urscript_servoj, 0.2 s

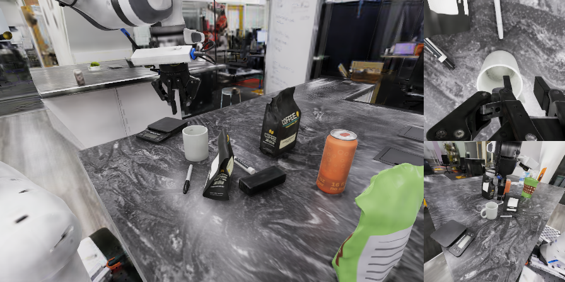R joints 10 -26 4 -134 1 111 -18, 418 103 179, 6 0 -100, -51 86 -3, 32. Camera 27 -371 386, 66 60 -46, 66 -75 -3
servoj([0.1690, -0.4504, 0.0704, -2.3329, 0.0147, 1.9428, -0.3209])
rq_move(165)

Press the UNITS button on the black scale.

servoj([0.1898, -0.3789, 0.1254, -2.2840, 0.0517, 1.9652, -0.2054])
rq_move(182)
